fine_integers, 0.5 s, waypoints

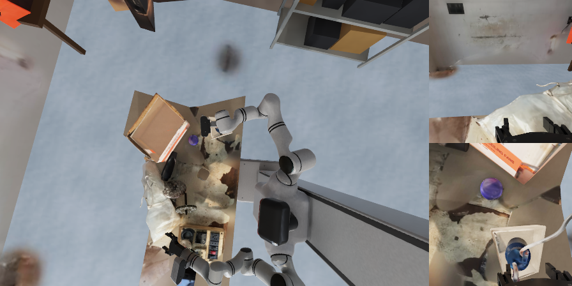R 286 -394 149, 1 -8 -100, 17 -98 8, 64. L 516 250 216, 81 -8 -59, -11 -99 -1, 64. Camera 308 -239 1155, 0 -5 -100, -100 -9 0
28628,-39431,14949,30493,2612,41,6420,51557,24960,21646,27584,-1594,14116,6420

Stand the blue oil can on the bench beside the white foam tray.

28557,-38634,11749,29666,2715,281,6420,51557,24960,21646,27584,-1594,14116,6420
